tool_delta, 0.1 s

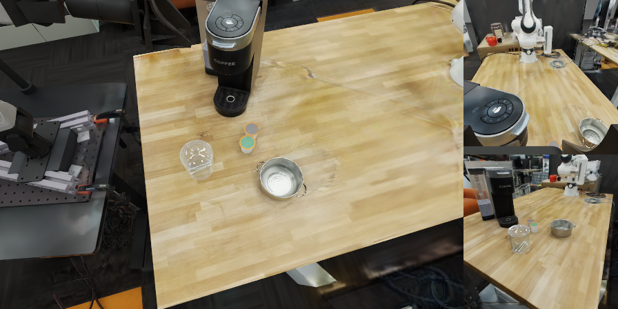R -99 313 436, 97 21 11, 11 0 -99, 54. Camera 664, 0 89 45, 100 1 0

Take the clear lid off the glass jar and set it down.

R463525481498477501501
